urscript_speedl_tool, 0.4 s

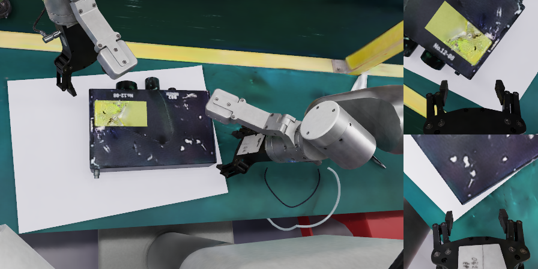R 226 600 130, -23 97 11, 44 0 90, 69. L -50 600 253, 19 92 -34, -73 -10 -67, 70. Camera 710, 26 93 25, 96 -27 0

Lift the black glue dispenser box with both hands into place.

speedl(in_tool([0.009, -0.016, 0.002, 0.01, 0.01, 0.00]), a=5) # right
rq_move(1) # right
speedl(in_tool([0.000, 0.000, -0.001, 0.00, 0.00, 0.00]), a=5) # left
rq_move(0) # left
